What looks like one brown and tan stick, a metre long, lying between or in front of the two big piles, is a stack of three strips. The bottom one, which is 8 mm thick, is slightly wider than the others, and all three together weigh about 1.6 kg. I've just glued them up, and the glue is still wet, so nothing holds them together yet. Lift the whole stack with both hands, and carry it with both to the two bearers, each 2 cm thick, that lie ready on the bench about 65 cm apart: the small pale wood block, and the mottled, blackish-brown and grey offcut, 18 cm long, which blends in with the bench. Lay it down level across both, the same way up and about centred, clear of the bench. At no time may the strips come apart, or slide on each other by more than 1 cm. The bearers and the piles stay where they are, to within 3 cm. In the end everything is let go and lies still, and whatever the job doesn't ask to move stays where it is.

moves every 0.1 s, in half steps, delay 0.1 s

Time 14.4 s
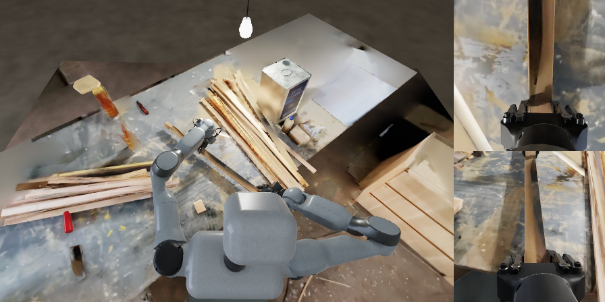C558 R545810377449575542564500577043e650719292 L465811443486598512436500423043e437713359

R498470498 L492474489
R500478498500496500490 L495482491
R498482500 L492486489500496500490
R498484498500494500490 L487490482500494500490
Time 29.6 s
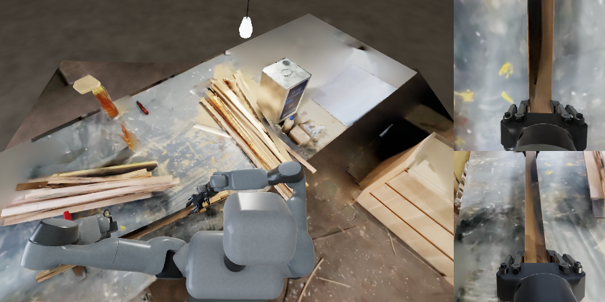C558 R450817345441575472456500590043e580725359 L357817301484598493543501410043e387662276

R501504492 L502510488
R501504494 L502510488
R501504494 L502512488
R501504492 L502510488
R501504492 L502510488
R501504494 L502510488
R501504494 L502510488
R501504492 L502510488
R501504492 L502510488
R501504494 L502510488
R501504494498498500534 L502510488498498500534
R501504492498498500534 L502510488498498500534
R501506494500500498531 L502510488498500500531
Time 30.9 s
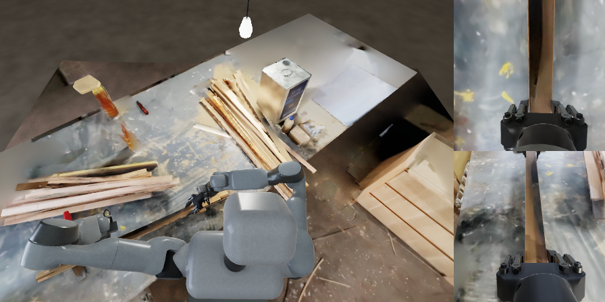C558 R449816345440575471456500590054e580725359 L357817301484598493543501410054e387663276

R507510497500500498512 L500506486496500499513
R507510493 L503506484
R507510495 L503506484
R509510495 L505506485
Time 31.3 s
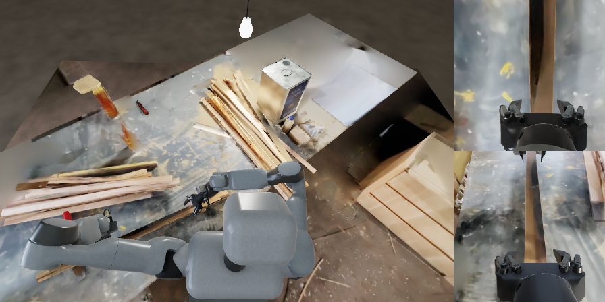C558 R449816345440575471456499590075e580725359 L356818302484598493543501410076e387663276

R509510495 L505506485
R509498495 L505494485
R509486495 L503482484
R509478497 L505476485
R508478499 L507476485
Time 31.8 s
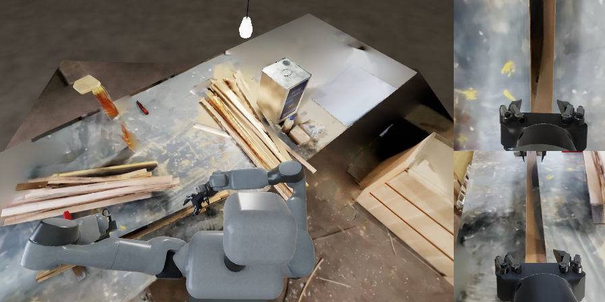C558 R449813345440575471455499590075e580724359 L356815302483598493543501410076e389661276

R509480497 L507480483
R511480498 L507478485
R511480498 L507478483
R508480499 L507476485
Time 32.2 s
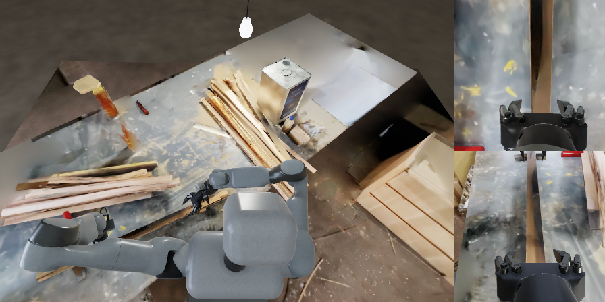C558 R449808345440575471455499590075e581721359 L356809302483598493543501410076e392656275

R508478499 L507476485
R508478499 L507476485
R510478500 L506478487
R511478498 L507478485
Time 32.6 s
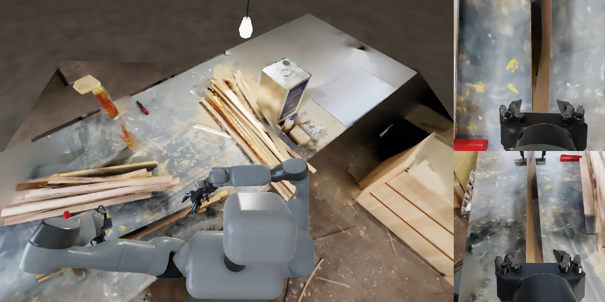C558 R449802345440575471455499590075e582717359 L356803301483598493543501410076e396652273

R508484499e500470500 L506482487
R508496499e498476500 L506494487
R510508500 L506504487
R509512495 L506506487
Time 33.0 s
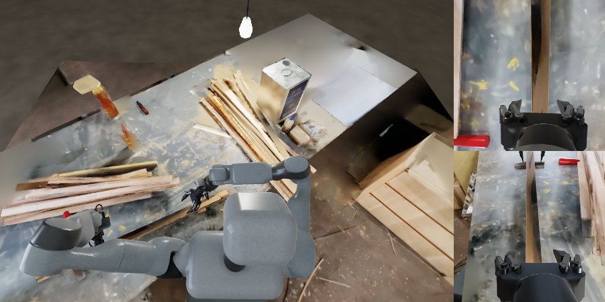C558 R449797345440574471456499590075e582713359 L356799301483598493543501410076e399650272

R509512495 L506506487
R509512495 L506506487
R507512495 L506506487
R507512495 L504506488
R507512495 L503504492
R509512495 L503502496
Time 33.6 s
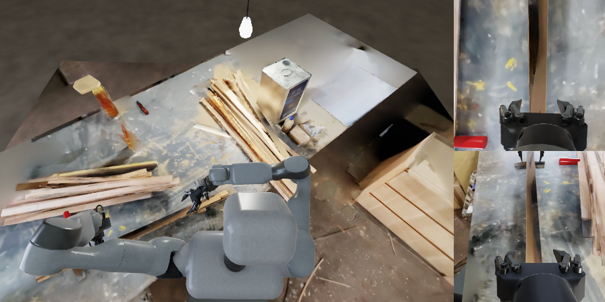C558 R449797345440575471456499590075e582713359 L357800300484598492543500410076e399650273

R509512495
R507508497
R507508497
R507508497
R507508497
R507508497
R507508497
R504506499
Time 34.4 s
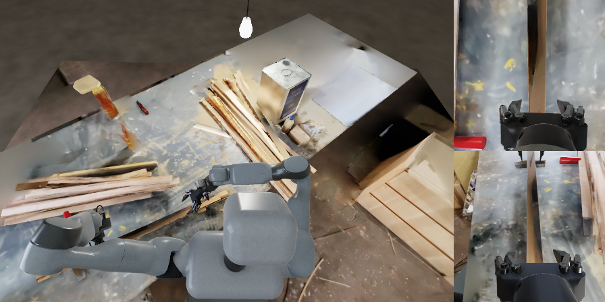C558 R449798345440575471456499590075e582713359 L357800300484598492543499410076e399650273

R502504498
hold
hold
hold
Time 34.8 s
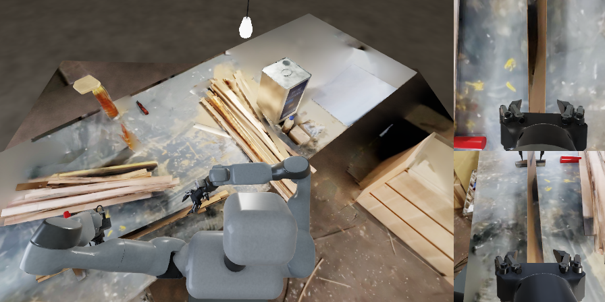C558 R450799345441575471456500590075e582713359 L357800300484598492543499410076e399650273

hold
hold
hold
hold
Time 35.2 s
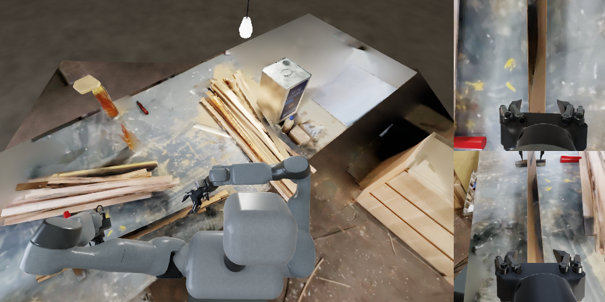C558 R450799344441575471456500590075e582713359 L357800300484598492543499410076e399650273

hold
hold
hold
hold
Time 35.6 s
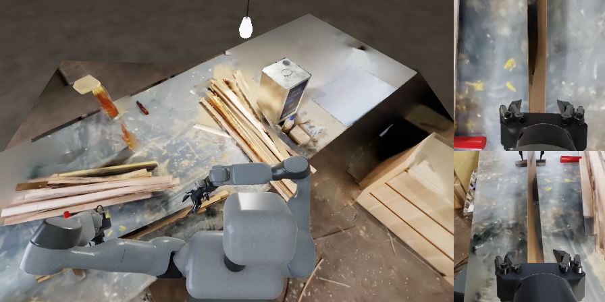C558 R450799344441575471456500590075e582713359 L357800300484598492543499410076e399650273

done
